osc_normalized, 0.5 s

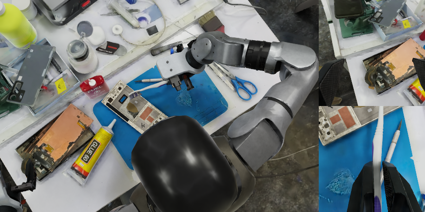R 228 -115 49, 9 58 -81, 99 -17 -1, 9. L 233 285 174, 76 -29 -59, -34 -94 2, 82. Camera 36 41 1007, 15 -10 -98, -55 -83 0

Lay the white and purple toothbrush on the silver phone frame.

[-0.123, 0.328, 0.009, 0.003, 0.001, 0.568, 1.00, 0.000, 0.000, 0.000, 0.000, 0.000, 0.000, -1.00]
